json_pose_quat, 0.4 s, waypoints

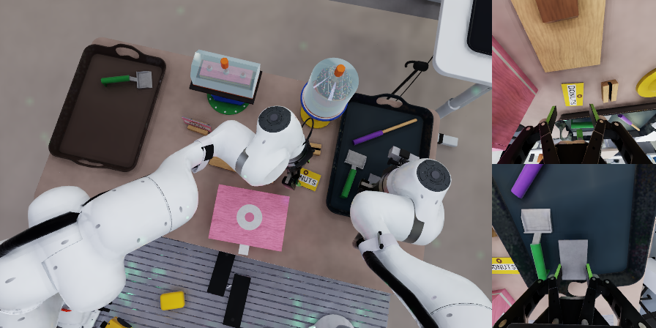R 437 -412 40, -2 0 -100, -18 -98 0, 55. L 461 -189 57, -7 -34 -94, 98 -17 -1, 73. Camera 232 -73 1048, 21 5 -98, 22 -98 0
{"right": {"position": [0.437, -0.412, 0.040], "rotation": [0.001, -0.996, 0.089, 0.008], "gripper": 0.055}, "left": {"position": [0.461, -0.189, 0.057], "rotation": [0.110, 0.754, 0.633, -0.136], "gripper": 0.073}}

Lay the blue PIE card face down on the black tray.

{"right": {"position": [0.439, -0.412, 0.025], "rotation": [0.001, -0.996, 0.089, 0.007], "gripper": 0.015}, "left": {"rotation": [0.109, 0.754, 0.633, -0.135]}}
